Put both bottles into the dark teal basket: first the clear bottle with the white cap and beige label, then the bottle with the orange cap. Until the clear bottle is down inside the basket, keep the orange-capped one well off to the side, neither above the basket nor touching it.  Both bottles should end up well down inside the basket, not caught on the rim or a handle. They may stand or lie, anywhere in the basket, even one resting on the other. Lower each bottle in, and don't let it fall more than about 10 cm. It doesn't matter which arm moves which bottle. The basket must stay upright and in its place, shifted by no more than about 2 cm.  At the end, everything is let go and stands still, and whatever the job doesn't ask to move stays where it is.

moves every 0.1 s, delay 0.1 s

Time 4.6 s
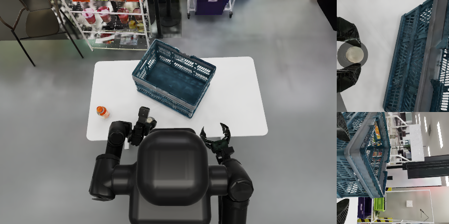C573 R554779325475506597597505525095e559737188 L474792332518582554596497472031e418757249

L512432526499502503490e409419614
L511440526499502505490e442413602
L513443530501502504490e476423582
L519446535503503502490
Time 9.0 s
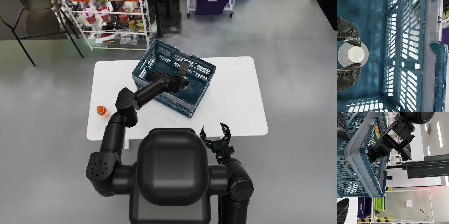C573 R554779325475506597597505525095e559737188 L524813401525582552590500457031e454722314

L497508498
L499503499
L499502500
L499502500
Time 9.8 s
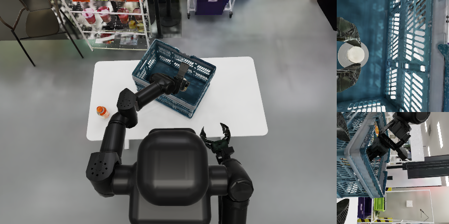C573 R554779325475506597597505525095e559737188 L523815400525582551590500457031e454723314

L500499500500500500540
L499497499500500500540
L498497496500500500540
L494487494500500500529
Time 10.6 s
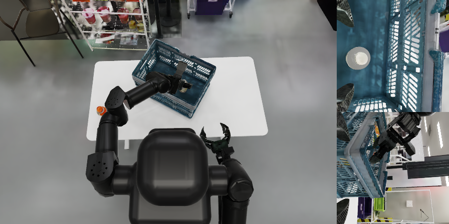C573 R554779325475506597597505525095e559737188 L517801394523582552591500458095e438720315

L476452472
L474452470
L474452470
L477457475e467496489
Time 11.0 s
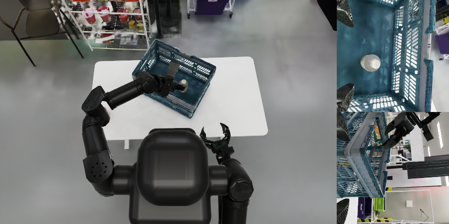C573 R554779325475506597597505525095e559737188 L506782382524582551591500458095e419717313

L480462480e474497490
L486475484
L490484489
L495493494
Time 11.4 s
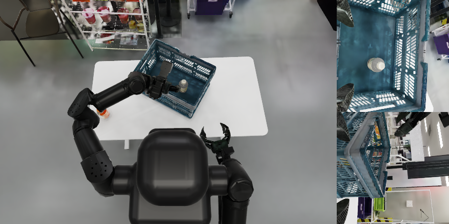C573 R554779325475506597597505525095e559737188 L499770376525582551591500458095e411715310

L498497498
hold
hold
hold
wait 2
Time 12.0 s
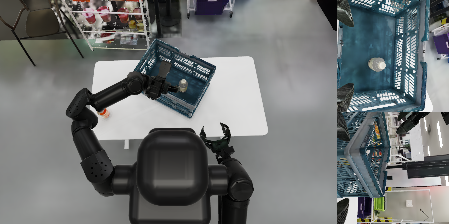C573 R554779325475506597597505525095e559737188 L499769375525582552590500457095e409715309

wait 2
L490504497
L480507495500499500500
L466512491500496500500
L459514487500495499500
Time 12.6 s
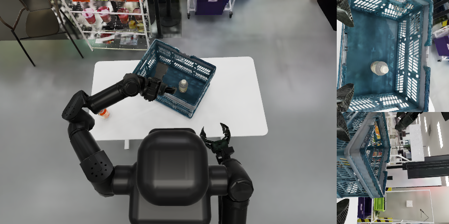C573 R554779325475506597597505525095e559737188 L491771374523582553592500460095e402715304

L450518484501494500500
L446519483501493500500
L444521481500492500500
L443520482501491500500
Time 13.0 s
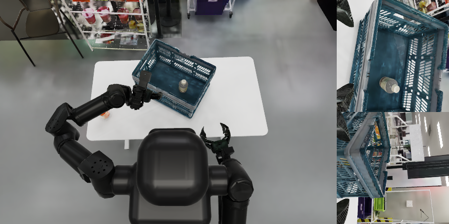C573 R554779325475506597597505525095e559737188 L468779367518581556595500470095e387715289

L443520482501490500500e470495454
L444521482501490500500e474492455
L444521482501489500500
L443522481501489500500
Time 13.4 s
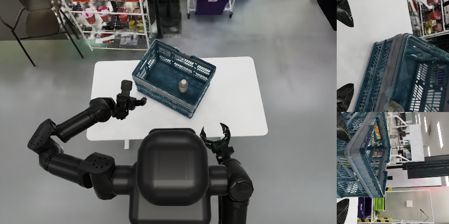C573 R554779325475506597597505525095e559737188 L444786361509579561599501485095e376711272

L443522481501489500500
L442524479500488500500
L443523479501488500500
L442523479501489500500
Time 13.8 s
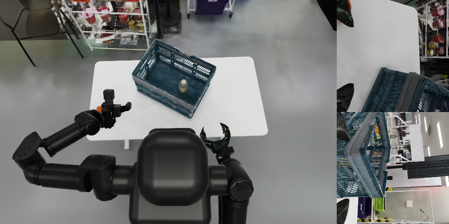C573 R554779325475506597597505525095e559737188 L420793355499577564600500502095e370702258

L442523478500489500500
L439522479500489501500
L447520482500490501500
L454518484500491501500
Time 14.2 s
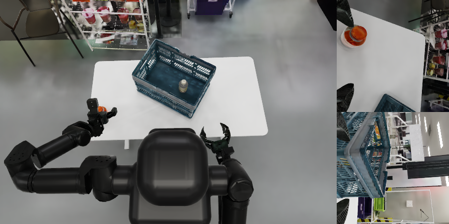C573 R554779325475506597597505525095e559737188 L397801347489576564598500517095e369695252

L469515490500493500500
L478513494500493500500
L490507498500496500500
L498505497
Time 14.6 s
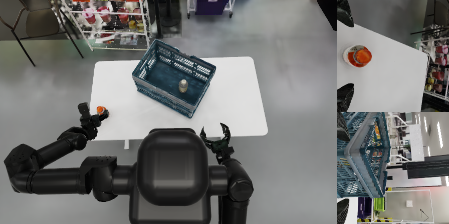C573 R554779325475506597597505525095e559737188 L388805345483575564597500526095e368694251

L500502498
L500502498
L500502499
L500502499
L500502499
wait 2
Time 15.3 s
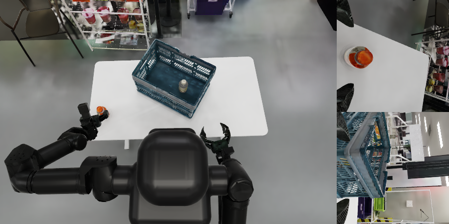C573 R554779325475506597597505525095e559737188 L388806344483575563597500526095e369696251

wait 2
L501509505498500499495
L502517510495500499495
L500521518493500498485
L497523523492500498487
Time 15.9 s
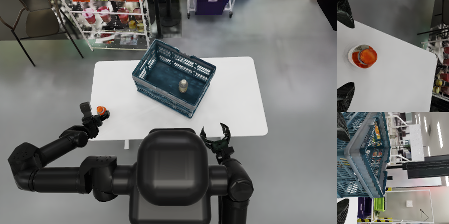C573 R554779325475506597597505525095e559737188 L389813346485581557597500526089e369700254

L495519522496500499479
L496514520501500500485
L496511512501500500480
L498507508500500500486
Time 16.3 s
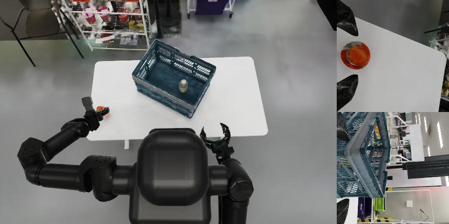C573 R554779325475506597597505525095e559737188 L387821353486583554597500525063e371708259

L498503504500500500460
L500499503501500500460
L499498502501500500460
L500498502500500500461
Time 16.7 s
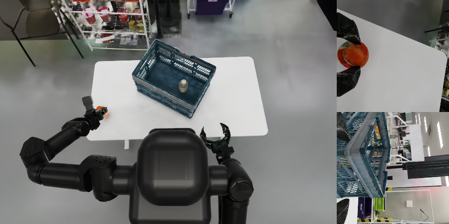C573 R554779325475506597597505525095e559737188 L387822354486583554597500525040e372709260

L500498502500500500461
L500499501500500500461
L500499501
hold
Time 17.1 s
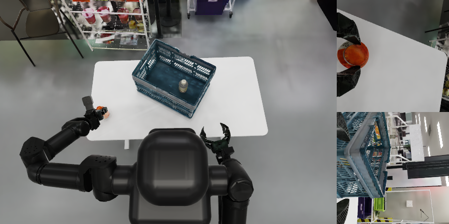C573 R554779325475506597597505525095e559737188 L387822354486583554597500525040e372708260

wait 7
L500492501
L501484502
L506470504
L512461505
L521451510
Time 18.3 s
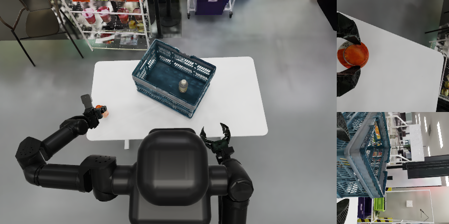C573 R554779325475506597597505525095e559737188 L389812354485584553597500526040e371704259

L527446513501502500490
L533445517502504500490
L535447518502504500490
L537449520502504499490
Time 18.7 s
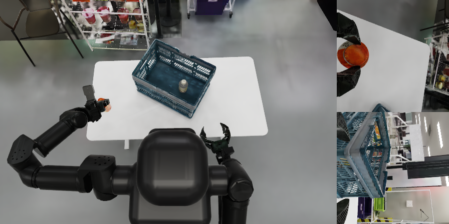C573 R554779325475506597597505525095e559737188 L400791359486584553597501523040e370700260

L539450522502504499490
L539451523501504500490
L540453524501505499490
L540455527502505499490
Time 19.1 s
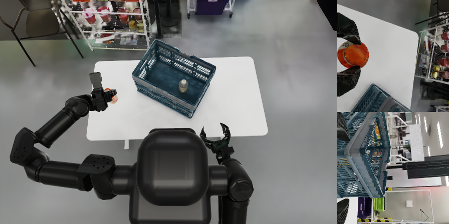C573 R554779325475506597597505525095e559737188 L417772367490584554599501517040e373703269

L538456529502505500490e518518537
L542459530501505499490e524517542
L542461531501505499490
L544466532501506499490
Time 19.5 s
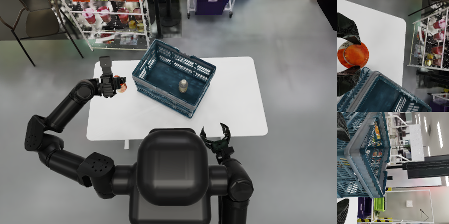C573 R554779325475506597597505525095e559737188 L435754381495583555600500509040e384708287

L545471533501506499490
L548481533500506500490
L550488534500507500490
L550502532500507500490e537488533
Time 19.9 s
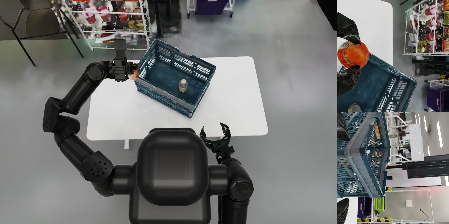C573 R554779325475506597597505525095e559737188 L453747393500583556600500500040e396708302

L549513530500506500490e537489528
L540521522500504501490
L534525515500503501490
L522521509
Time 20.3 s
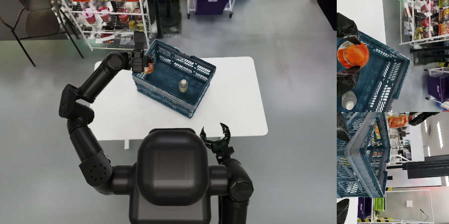C573 R554779325475506597597505525095e559737188 L472754404504582556600500493040e410706312

L516518504499502500490
L507510502
L502505500
L500502499
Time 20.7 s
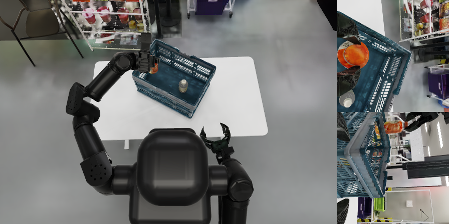C573 R554779325475506597597505525095e559737188 L474757405505583556600500492040e413707314

L501502499
L501502499
L501502499
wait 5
L505509501
L509518501
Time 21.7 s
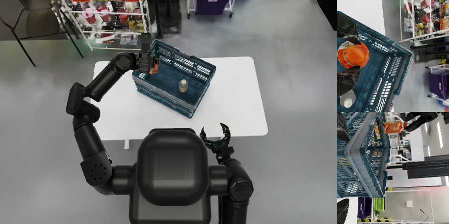C573 R554779325475506597597505525095e559737188 L475758405505582556600500491040e415709314

L516533500
L519541502
L524550501
L524554502
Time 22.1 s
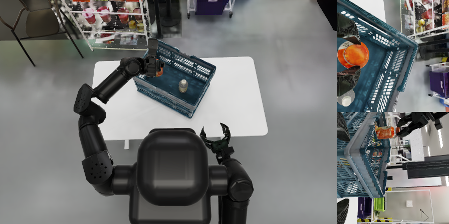C573 R554779325475506597597505525095e559737188 L484774406505582557600500491040e421714314

L524556501
L523557501
L525556502
L526555501
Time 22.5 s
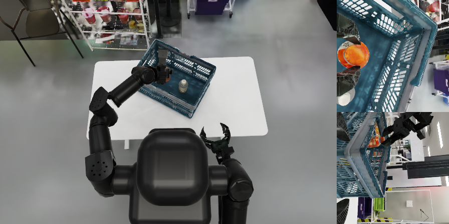C573 R554779325475506597597505525095e559737188 L495796408506582556600499491040e434721315

L521546501
L514538500
L506526502
L502519500
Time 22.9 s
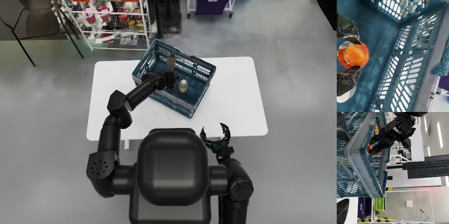C573 R554779325475506597597505525095e559737188 L504812408506583556600499491040e447725314

L499512501
L498508501
L498504501
L498501501
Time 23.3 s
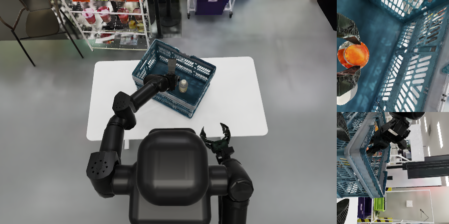C573 R554779325475506597597505525095e559737188 L504815408505583556600500491040e451726313

hold
hold
hold
L499500501500500500531
L499499500500500500531
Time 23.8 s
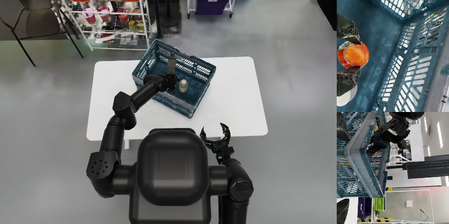C573 R554779325475506597597505525095e559737188 L504815408505583556600500491041e451726313

L499497499500500500528
L499496498500500500512
L499488495
L500481491
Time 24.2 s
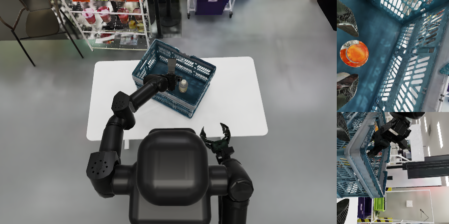C573 R554779325475506597597505525095e559737188 L503813407504583556600501492069e447726313

L502470486
L503461482
L503455477504502499500
L502453474508502499500
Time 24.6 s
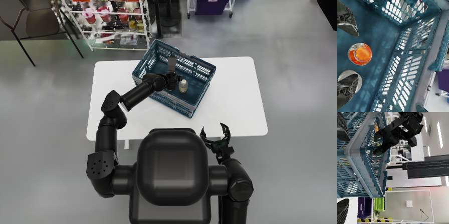C573 R554779325475506597597505525095e559737188 L503797401504581558600501492069e436726312

L501458467509501498500
L500460463510501497500
L497467465508501498526
L497473469506501499526
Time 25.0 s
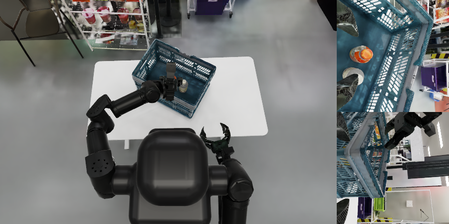C573 R554779325475506597597505525095e559737188 L502779386505572570600501492080e422729308

L498480478504501499520
L499487484502501499508
L498494493
L499499498
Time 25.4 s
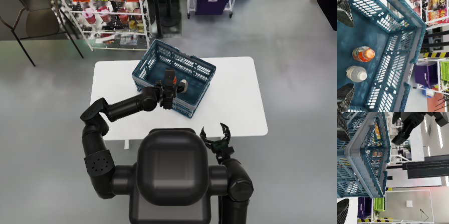C573 R554779325475506597597505525095e559737188 L502774381507569572600500491095e418730305

hold
hold
hold
hold
hold
